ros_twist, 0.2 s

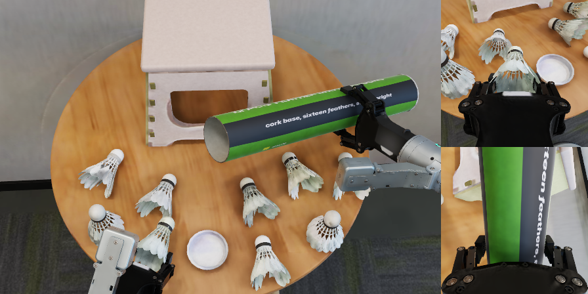R 642 -193 131, 75 56 -36, 48 -8 87, 67. L 418 122 56, 78 -28 -55, -34 -94 1, 50. Camera 157 4 859, 50 1 -87, 1 -100 -1

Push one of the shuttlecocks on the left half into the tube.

right_twist: {linear: {x: 0.000, y: 0.000, z: 0.000}, angular: {x: 0.00, y: 0.00, z: 0.00}}
right_gripper: {position: 0.027}
left_twist: {linear: {x: 0.084, y: -0.035, z: 0.153}, angular: {x: 0.09, y: 0.09, z: -0.64}}
left_gripper: {position: 0.047}
